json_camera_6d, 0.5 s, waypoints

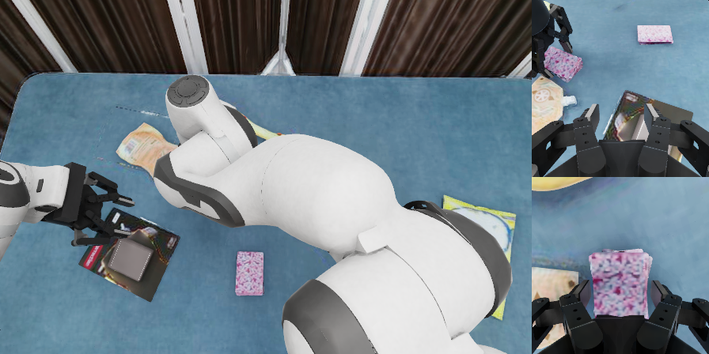R -125 -17 922, 0 37 93, 90 41 -16, 68. L -278 80 762, 59 29 75, 0 93 -36, 52. Camera 874, 1 -36 -93
{"right": {"position": [-0.125, -0.017, 0.922], "rotation": [0.442, -0.833, 0.332, 0.897, 0.413, -0.159], "gripper": 0.068}, "left": {"position": [-0.278, 0.080, 0.762], "rotation": [0.804, -0.215, -0.555, -0.001, 0.932, -0.362], "gripper": 0.052}}

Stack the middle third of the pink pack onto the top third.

{"right": {"position": [-0.124, -0.017, 0.922], "rotation": [0.452, -0.829, 0.330, 0.892, 0.422, -0.162], "gripper": 0.028}, "left": {"position": [-0.277, 0.080, 0.762], "rotation": [0.802, -0.216, -0.556, 0.000, 0.932, -0.362], "gripper": 0.052}}
